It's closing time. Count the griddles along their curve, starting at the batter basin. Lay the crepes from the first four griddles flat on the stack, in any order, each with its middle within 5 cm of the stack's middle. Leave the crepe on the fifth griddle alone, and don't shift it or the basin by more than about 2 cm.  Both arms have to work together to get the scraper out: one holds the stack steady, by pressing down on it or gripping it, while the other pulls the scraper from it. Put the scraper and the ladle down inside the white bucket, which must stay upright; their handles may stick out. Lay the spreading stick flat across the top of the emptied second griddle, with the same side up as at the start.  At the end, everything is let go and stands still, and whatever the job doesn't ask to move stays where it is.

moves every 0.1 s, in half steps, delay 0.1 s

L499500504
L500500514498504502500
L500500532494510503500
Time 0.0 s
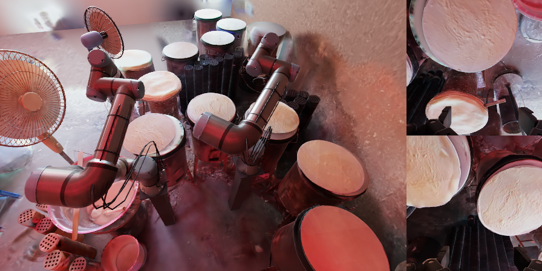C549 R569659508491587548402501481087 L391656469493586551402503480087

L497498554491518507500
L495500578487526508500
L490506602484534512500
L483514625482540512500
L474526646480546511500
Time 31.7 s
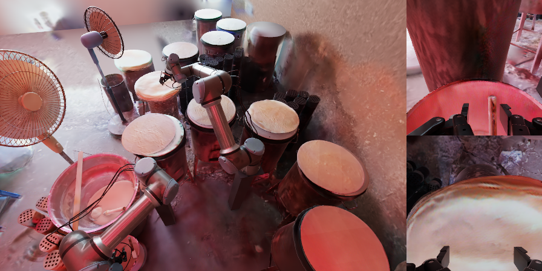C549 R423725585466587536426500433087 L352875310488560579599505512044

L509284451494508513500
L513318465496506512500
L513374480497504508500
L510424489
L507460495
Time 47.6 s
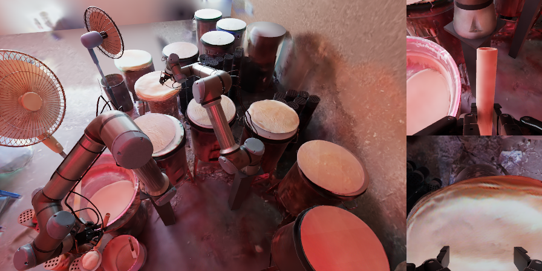C549 R423725585466587536426500433087 L381739313529582549582505443023

L501504496500492498490
hold
hold
hold
hold
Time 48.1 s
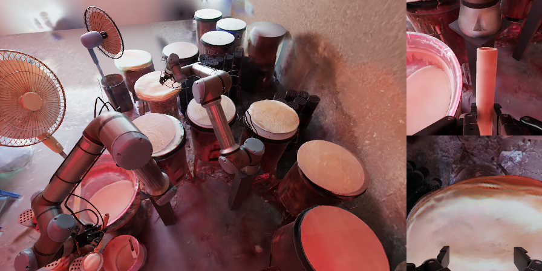C549 R423725585466587536426500433087 L381740312528582550584505446023

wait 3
L496504497
L487516494504498501490
L473534488508496499490
L456558480514494498490
L441588474522492499490
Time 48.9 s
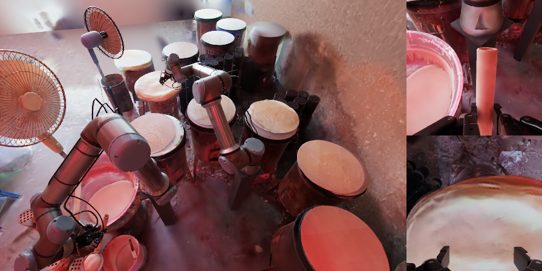C549 R423725585466587536426500433087 L379743311527581552585505447023

L430618468527488498490
L424650465533486498490
L422680467537482497490
L425710472539480497490
L432734481541478497490
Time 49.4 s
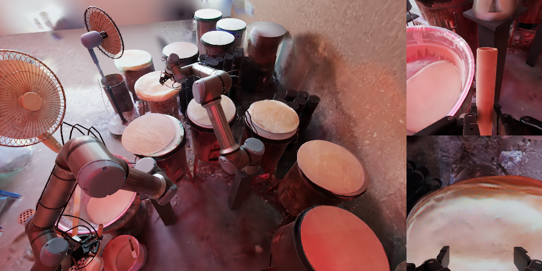C549 R423725585466587536426500433087 L368763306524571566588512455023

L443754492541476497490
L462700499531482498490
L475708509531482498490
L485712518531480498490
L494728529531480496490
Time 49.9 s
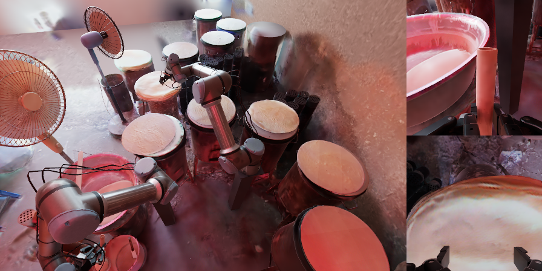C549 R423725585466587536426500433087 L360796305517557580593518467023

L505734541531478496490
L513724550529478496490
L519700553527480498490
L522664549522484499490
L517620539516488500490
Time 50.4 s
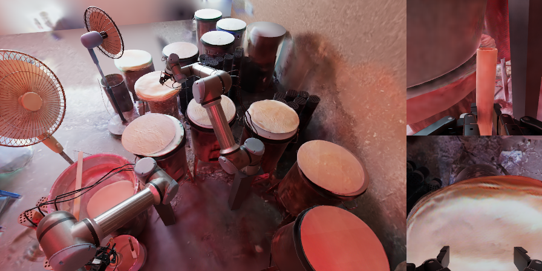C549 R423725585466587536426500433087 L361827311509545589596520480023

L512578528510492499490
L508544517506496499490
L505522509
L503510505
L502504502
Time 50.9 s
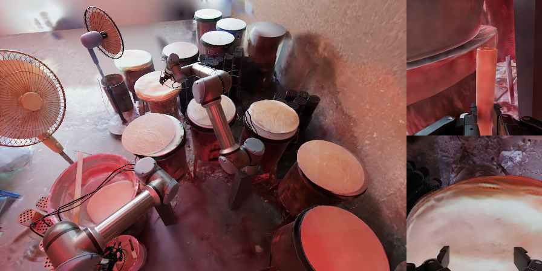C549 R423725585466587536426500433087 L363839315506540591597521485023

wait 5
L496526497496500499490
L487594490490498499490
L478684485482494496490
L476772487475492493490
L479736491478492495490
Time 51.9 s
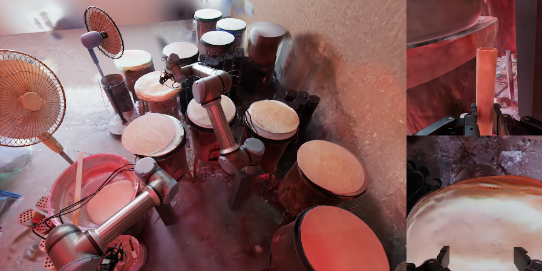C549 R423725585466587536426500433087 L361853313505544590597519486023

L488766502476492495490
L496758514478490495490
L502726516480492495490
L504664515486494496490
L505602511490496497490
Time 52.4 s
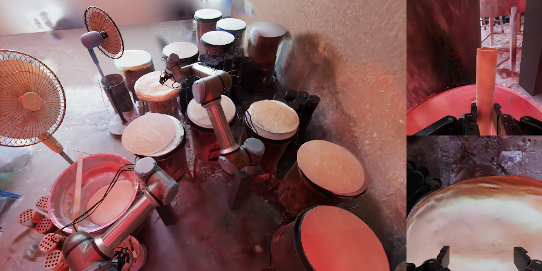C549 R423725585466587536426500433087 L360887314502553585598515488023

L503554506494498497490
L502526502
L500512500
L500506500
hold
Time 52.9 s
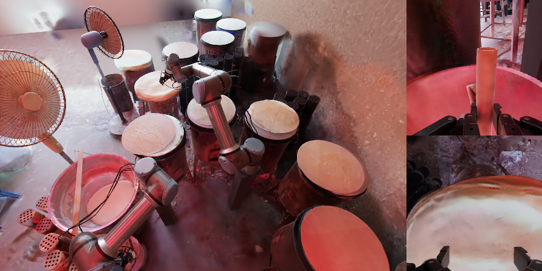C549 R423725585466587536426500433087 L360897315502555583598513489023

hold
hold
hold
L500498500500500502521
L500498500500500502521
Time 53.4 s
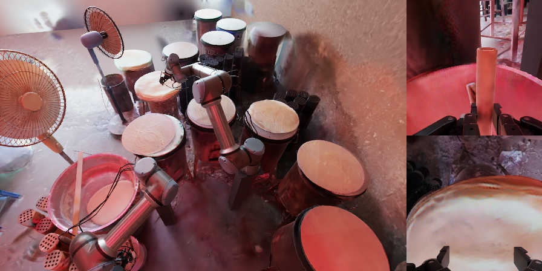C549 R423725585466587536426500433087 L360897315502556583598513489023

L500498500500500502521
L500498500500500500521
L498498498500500500514
L498498498
hold
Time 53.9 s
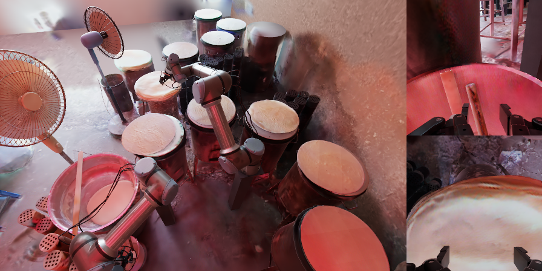C549 R423725585466587536426500433087 L360897315502556583598514488044

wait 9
L498476498502502500500
L495412489508504503500
L496322485516508504500
L502234486523510507500
L503268490522508505500
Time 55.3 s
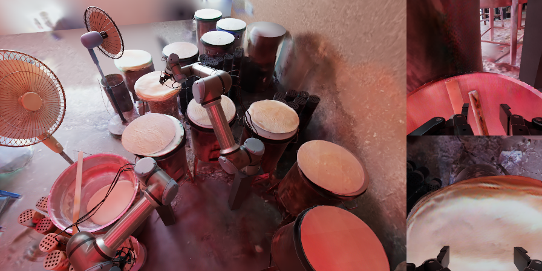C549 R423725585466587536426500433087 L360884314503552585598515487044

L514232500523508507500
L523236511523508507500
L520294513520506505500
L520328515516504504500
L515390512510502503500
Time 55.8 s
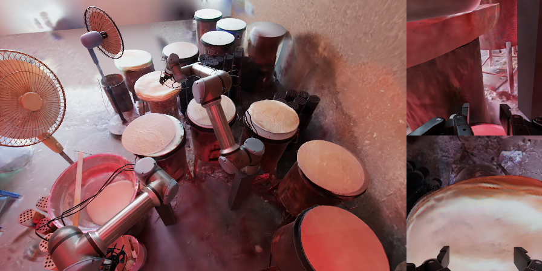C549 R423725585466587536426500433087 L362847314505542590597519485044

L509434507506502503500
L505464505
L504482503
L502492502
L502496502
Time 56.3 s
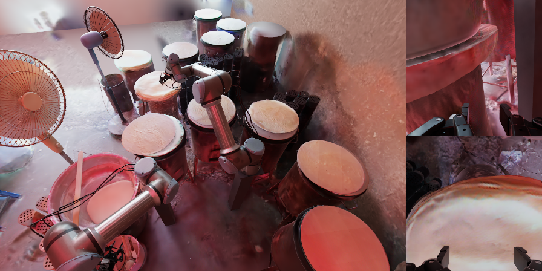C549 R423725585466587536426500433087 L363839315506540591597521485044

hold
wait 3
R521498509500502498500
R580494533497510495500
R672486568491522491500
R786474597484534484500
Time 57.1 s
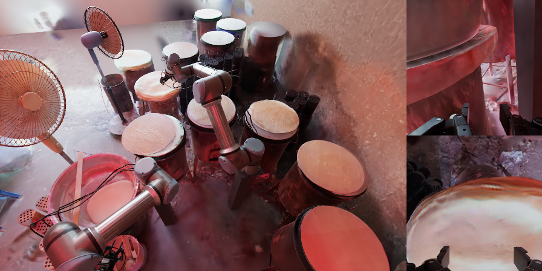C549 R428725587468587536425500434087 L363839315506540591597521485044

R755478583486530486500
R696482559489524488500
R763478558484532488500
R706482540487524490500
R826472540478538485500
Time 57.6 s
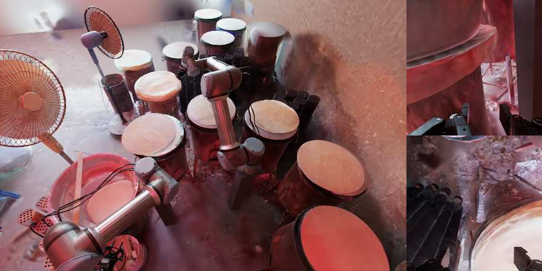C549 R461722598479591534416501445087 L363839315506540591597521485044

R763476528482532487500
R703482518487524490500
R789474497479536489500
R729480493483528492500
R848468461473544488500
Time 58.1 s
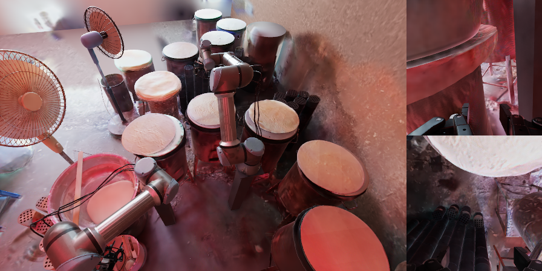C549 R504718602490596527408502461087 L363839315506540591597521485044

R778474461477534491500
R713480464483526494500
R781474425475536493500
R717480435480528495500
R807470380471542494500
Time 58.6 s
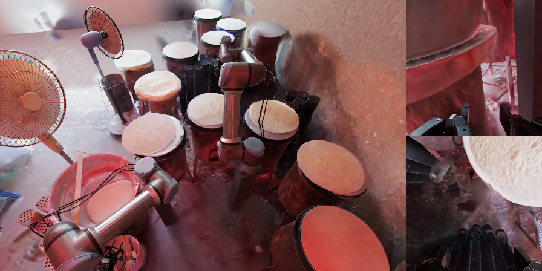C549 R545715596499599517403502478087 L363839315506540591597521485044

R740474397476534497500
R793468346470544498500
R721474375476534499500
R749470330472540500500
R682478365478530501500
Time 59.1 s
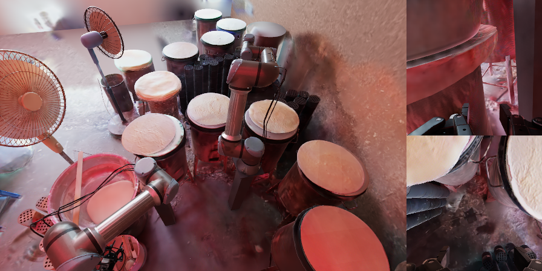C549 R584711577502600503400502497087 L363839315506540591597521485044

R697474331475536503500
R687472315473538504500
R645478350479530505500
R627480356481528506500
R590484387485520504500
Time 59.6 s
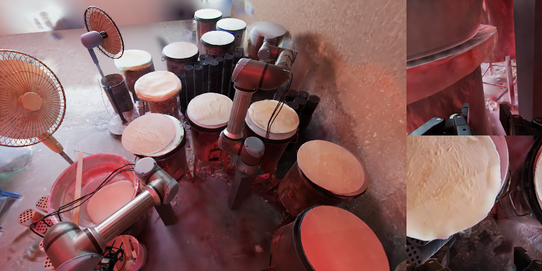C549 R611707553500600490401501515087 L363839315506540591597521485044

R561490420490514503500
R537494449494508501500
R520496472496504501500
R510498485
R505498493
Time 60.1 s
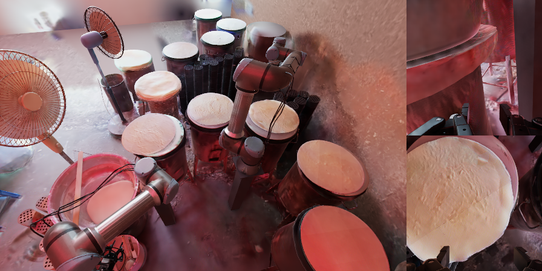C549 R618706544498599486402501520087 L363839315506540591597521485044

R503498496
hold
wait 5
R510502499500502500500
R537502493502506500500
R583504485502514500500
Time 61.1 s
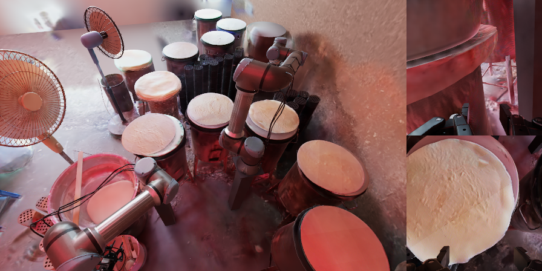C549 R619705543498599486402501521087 L363839315506540591597521485044

R639506470504522501500
R697510450504530501500
R749512421506538501500
R707510431504530501500
R737512401506536501500
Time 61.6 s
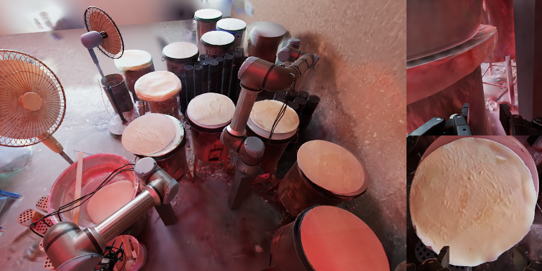C549 R645706536496599489406500534087 L363839315506540591597521485044

R767514365506540499500
R718514382504534499500
R750516338506540499500
R683512373504530499500
R718514324506538499500
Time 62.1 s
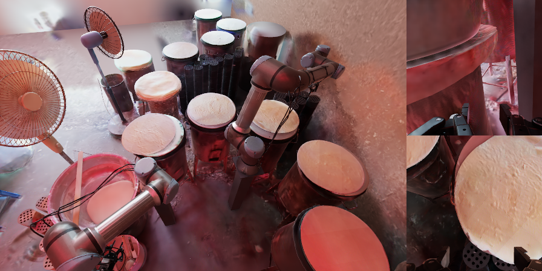C549 R680707518495600492414499551087 L363839315506540591597521485044

R664512361504528499500
R701516301504538499500
R652514343504528499500
R683516281505538497500
R637514327504528499500
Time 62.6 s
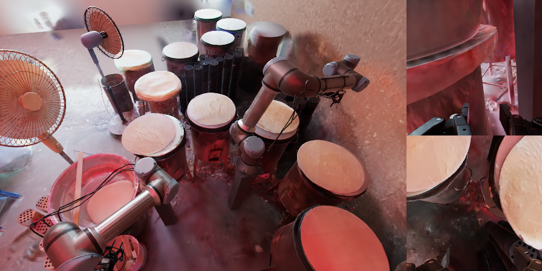C549 R707709493495600495424499565087 L363839315506540591597521485044

R661516264505536497500
R620514314502528498500
R634516254503536496500
R599514308503528496500
R608516252503534496500
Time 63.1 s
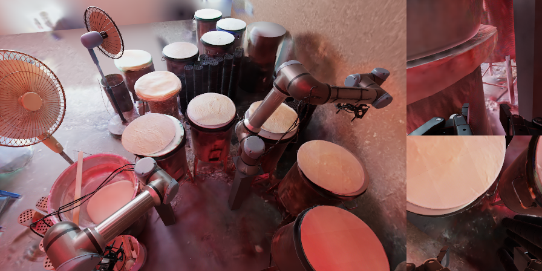C549 R729710461496600498436499577087 L363839315506540591597521485044

R578514309503526496500
R581516261503530496500
R575516230503534496500
R556514278503528496500
R546514264503528496500
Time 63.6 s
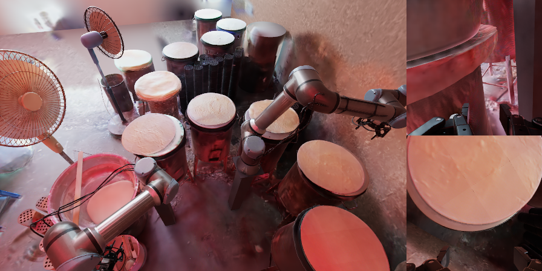C549 R740712430498600499447500585087 L363839315506540591597521485044

R535514275501528496500
R524514291500524498500
R517514333500520498500
R509510386500514498500
R505508432500508500500
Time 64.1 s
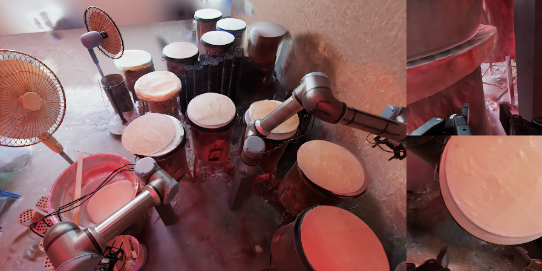C549 R746713396500600500460500592087 L363839315506540591597521485044

R503506466
R500506484
R501506492
R499506496
R500506498
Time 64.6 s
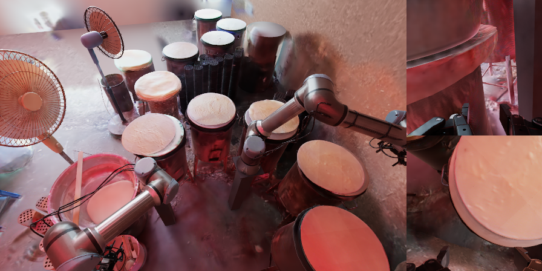C549 R746713392500600500462500592087 L363839315506540591597521485044

R500504500
hold
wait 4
L499488496
L500460488496498499500
L501414478490498499500
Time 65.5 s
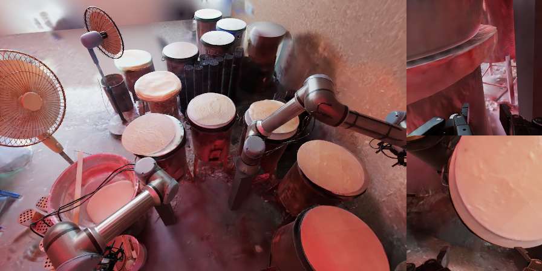C549 R746714392500600500462500592087 L363839315506540591597521485044

L505364466482496498500
L515318464476496497500
L527282467470494496500
L543260478467492493500
L561254494463490493500
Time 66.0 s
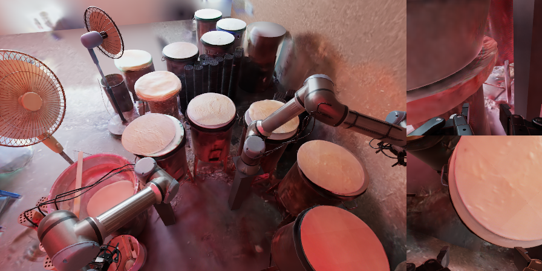C549 R746714392500600500462500592087 L364818310505548587597518485044

L575264510463490493500
L583286525462490495500
L584316536466490495500
L577354539472490496500
L560396532478492497500
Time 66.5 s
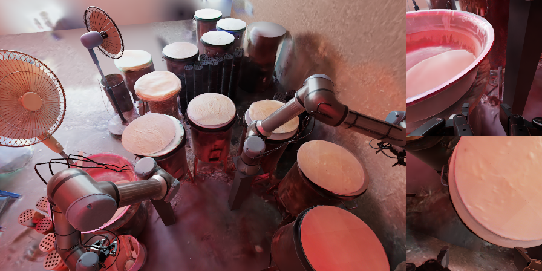C549 R746714392500600500462500592087 L376781312502565576598512487044

L541436524486494498500
L524464513492496499500
L513482508
L506492503
L504496501
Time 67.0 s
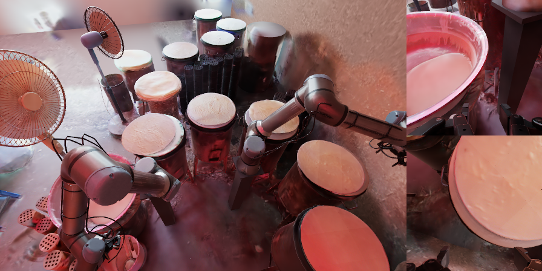C549 R746714392500600500462500592087 L381773315501569572599511488044

hold
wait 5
L495500503498502500500
L483494510498506498500
L467486522496512497500
L445476537493520495500
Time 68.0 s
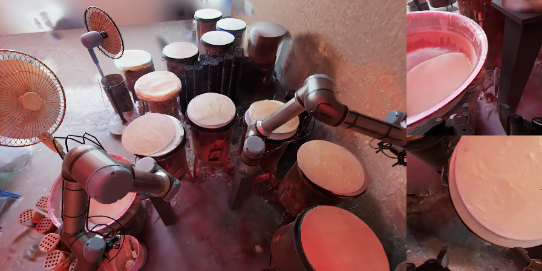C549 R746714392500600500462500592087 L380773315502570572599510488044

L426466557491528495500
L409456578487536492500
L395448601483542492500
L388440624481548493500
L385434646479552493500
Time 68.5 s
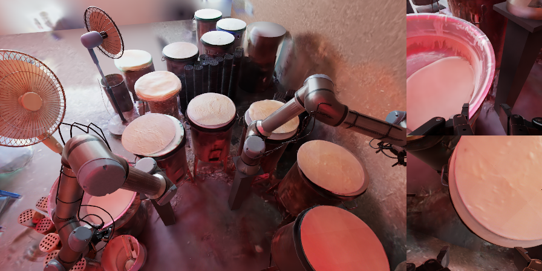C549 R746714392500600500462500592087 L367766326516574565595505470044

L390430669476556495500
L400428688476560499500
L416426705474562500500
L434426717473562504500
L453426724475562507500
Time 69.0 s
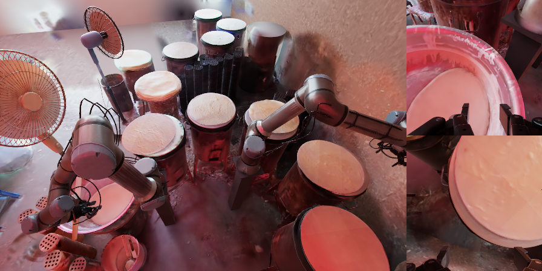C549 R746714392500600500462500592087 L352757349533580550584499446044

L476428725477562509500
L498430720478560511500
L518434712482558512500
L534438698484554514500
L546444682486550514500
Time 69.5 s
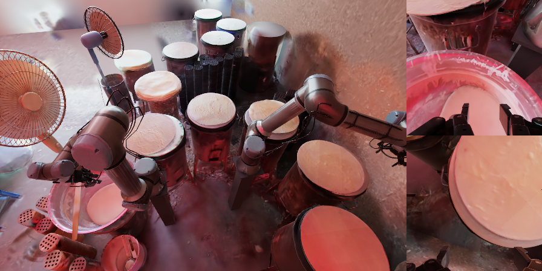C549 R746714392500600500462500592087 L348745386542587525561494421044

L555450661488546513500
L558458639492540513500
L555466614494534511500
L548472589495528507500
L538480562497520506500
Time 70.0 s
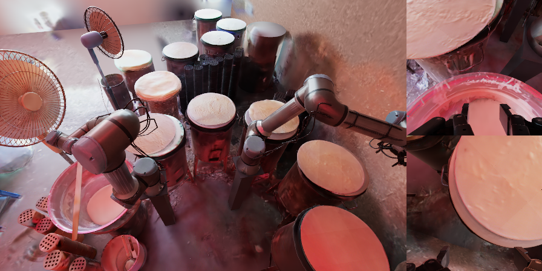C549 R746714392500600500462500592087 L355739406540591513544493410044

L525488540497512504500
L515494522498508502500
L509498511
L505500505
L504500503
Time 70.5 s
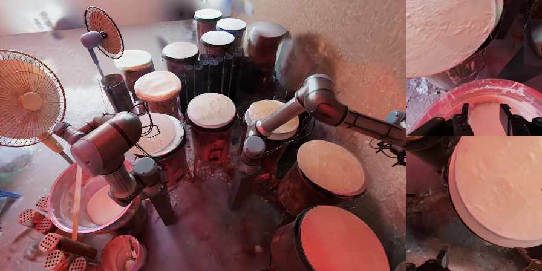C549 R746714392500600500462500592087 L359737412539592509538493408044

hold
hold
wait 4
L497500508
L492498531497506504500
L487496569495514507500
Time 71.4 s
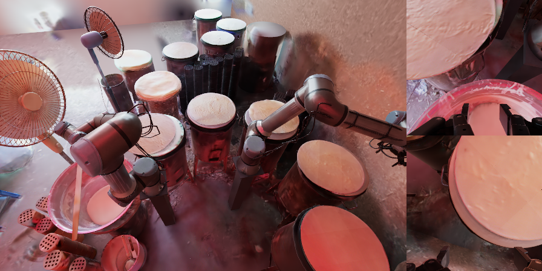C549 R746714392500600500462500592087 L359737413539592508537493407044

L482492617492522513500
L485490668491532519500
L499488718491538525500
L525486764492544529500
L527490716495536525500
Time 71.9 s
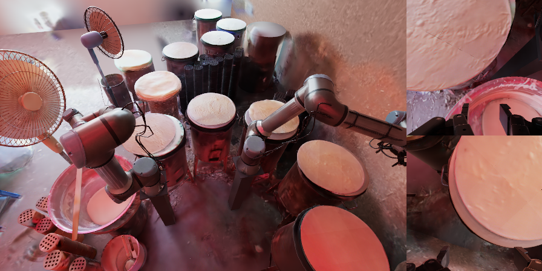C549 R746714392500600500462500592087 L357735435531595499524491403044

L560490740496538528500
L596490761500540528500
L586492712501532522500
L624492733505534525500
L661492740509536525500
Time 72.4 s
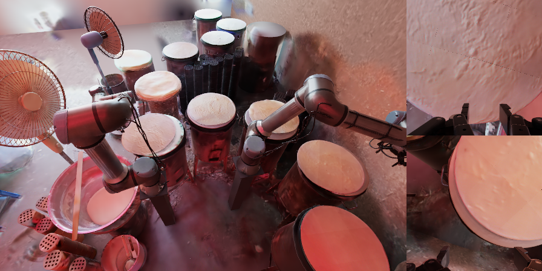C549 R746714392500600500462500592087 L366734467518598493507491401044

L636494690507528519500
L669494697511530520500
L689494685512530518500
L654494644510524514500
L662494633510522514500
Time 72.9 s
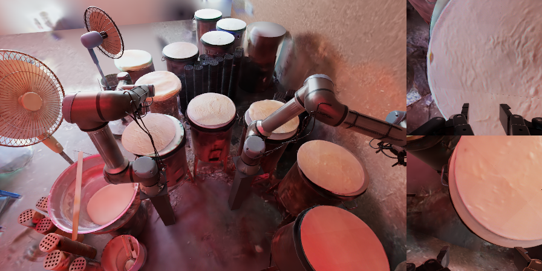C549 R746714392500600500462500592087 L389733498506600495492495400044

L650496611511520512500
L625498588509516509500
L591498561507512507500
L556498536504506503500
L530500520
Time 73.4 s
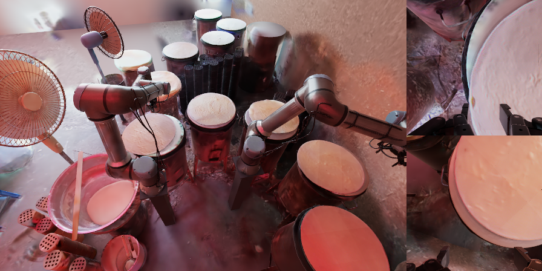C549 R746714392500600500462500592087 L409733513500600499482499402044

L515500512
L507500507
L505500505
L503500505
hold
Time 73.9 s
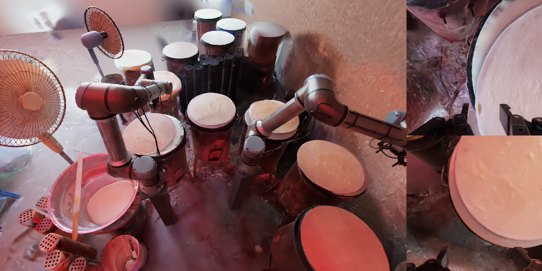C549 R746714392500600500462500592087 L412733515500600500482500402044

hold
hold
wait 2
L496512497500500500540
L494524499500500502540
L494536499500500502540
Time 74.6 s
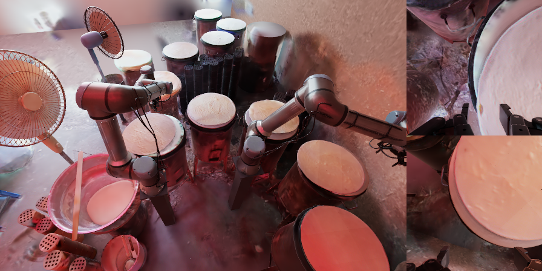C549 R746714392500600500462500592087 L412733516500600500482500402044

L492544499500500502540
L492548499500500500529
L492544499500500500513
L492544497
L494544497
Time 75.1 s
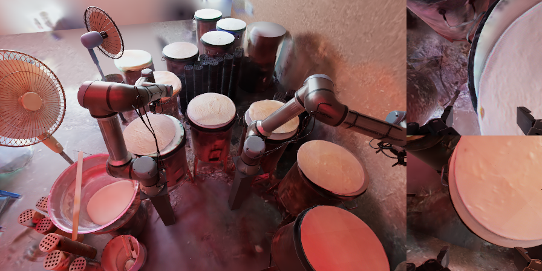C549 R746714392500600500462500592087 L412739516500600500482500402087

L496544497
L498542498
L498536498
L498526498500500500460
L498518498500500500460
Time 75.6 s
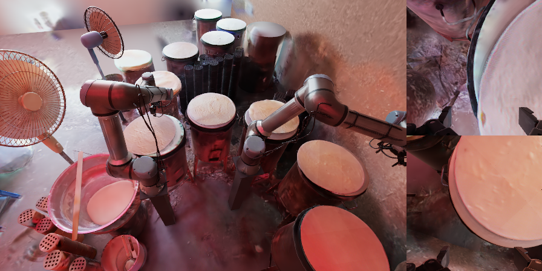C549 R746714392500600500462500592087 L411745516500600500482500402088

L498510498500500500460
L499506496
L499504496500500500460
L499504496500500500460
L498502498500500500460
